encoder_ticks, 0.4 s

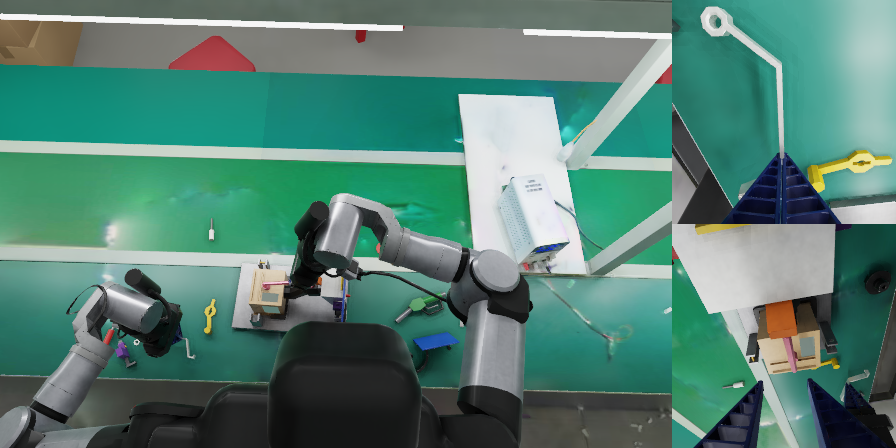R joints -82 -32 61 -93 -80 76 86, 364 78 212, 2 28 -96, -99 17 3, 39. L joints 1 61 -9 -110 61 82 -10, 244 367 46, -1 -4 -100, 98 -20 0, 3. Camera 30 -11 1227, 41 0 -91, 3 -100 1
1112,1688,2739,994,1138,2915,3028,39,2054,2746,1950,799,2742,2986,1935,3

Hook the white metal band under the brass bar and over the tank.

1170,1615,2702,915,1139,2869,3078,40,1986,2735,1984,788,2837,3059,1839,0
